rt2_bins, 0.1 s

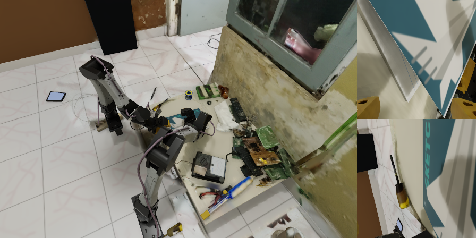R 367 36 86, 6 85 -52, -6 -52 -85, 94. L 257 59 49, 76 -35 -54, 48 -25 84, 55. Camera 55 -517 938, 26 54 -80, 90 -44 0

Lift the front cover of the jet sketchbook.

0 128 128 128 128 128 128 0 128 128 128 127 128 128 106
